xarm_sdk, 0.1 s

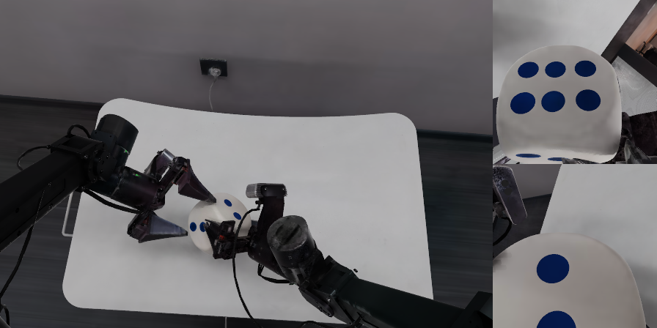R 283 40 138, 48 73 -49, 28 -66 -70, 73. L 289 89 160, -16 -82 -55, 48 -55 68, 88. Camera 80 -4 899, 39 1 -92, 6 -100 1
right.set_servo_cartesian([283.0, 40.0, 138.0, -125.0, -31.2, -13.5])
right.set_gripper_position(710)
left.set_servo_cartesian([289.2, 89.2, 159.7, 129.0, 29.0, 10.2])
left.set_gripper_position(850)

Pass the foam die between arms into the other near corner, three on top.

right.set_servo_cartesian([282.0, 41.7, 140.1, -124.6, -31.1, -13.3])
right.set_gripper_position(322)
left.set_servo_cartesian([287.3, 74.4, 148.3, 129.1, 29.4, 10.7])
